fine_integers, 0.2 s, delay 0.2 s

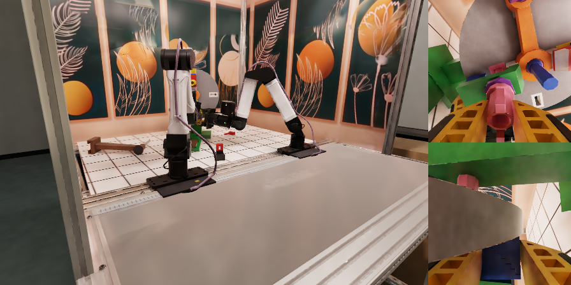R 403 -2 138, 92 39 8, 5 8 -100, 36. L 352 52 185, 83 -55 2, -17 -24 96, 22. Camera -667 608 328, 80 -54 -26, -55 -83 0
40310,-186,13827,-12770,8952,-8892,3582,35189,5184,18459,15501,5534,9995,2179

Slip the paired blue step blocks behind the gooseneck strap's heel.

40342,-156,13856,-12764,8950,-8892,2536,35194,5186,18388,16036,4628,10995,1150
